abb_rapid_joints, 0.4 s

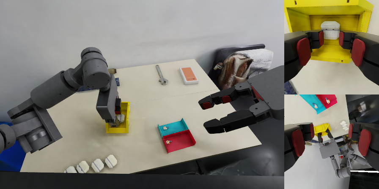R joints 151 -59 82 90 99 -115 -22, 438 -240 992, 1 79 -61, -97 16 20, 106. L joints -140 -100 150 -84 -32 111 21, 562 160 773, 15 0 -99, -99 4 -15, 54. Torso joints 497. Base. Camera 138 0 1439, 67 2 -74, 2 -100 -1
T_ROB_R: MoveAbsJ [151.4,-59.2,82.1,89.8,98.9,-114.6,-21.9], vmax, fine, tool0;
T_ROB_R: g_MoveTo 106.0;
T_ROB_L: MoveAbsJ [-139.7,-100.1,149.8,-83.9,-32.1,111.4,21.5], vmax, fine, tool0;
T_ROB_L: g_MoveTo 53.9;
Set_torso [496.9];
Set_base [0.0,0.0,0.0];

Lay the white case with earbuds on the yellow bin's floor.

T_ROB_L: g_MoveTo 67.8;
Set_base [-0.1,-0.1,0.0];
